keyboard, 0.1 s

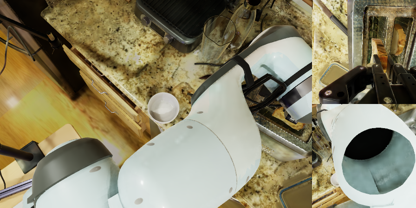R 348 738 201, 6 100 -2, 53 -1 85, 14. Camera 1018, 0 96 28, 100 0 0

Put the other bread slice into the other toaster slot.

> f13 x1
